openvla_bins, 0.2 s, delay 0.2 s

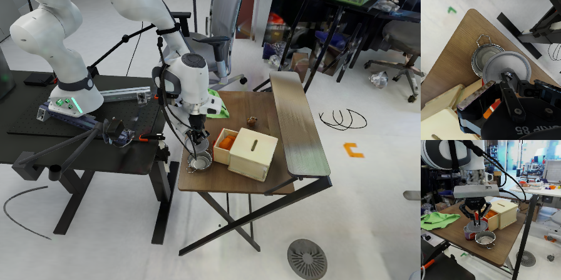R -53 1 954, -1 67 74, -60 -60 53, 17. Camera 822, 0 -67 -74

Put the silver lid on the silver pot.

128 133 127 128 128 128 0
